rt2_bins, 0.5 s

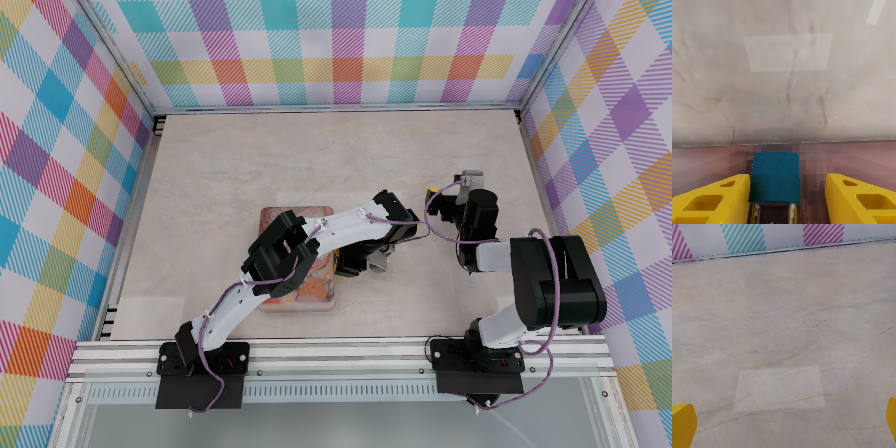R 384 -293 90, 91 2 -42, -1 -100 -6, 94. L 224 -1 38, 2 48 -88, -100 5 1, 38. Camera -121 -3 913, 45 1 -89, -1 -100 -1

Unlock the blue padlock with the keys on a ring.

0 128 128 128 128 128 128 0 131 127 130 125 127 135 169
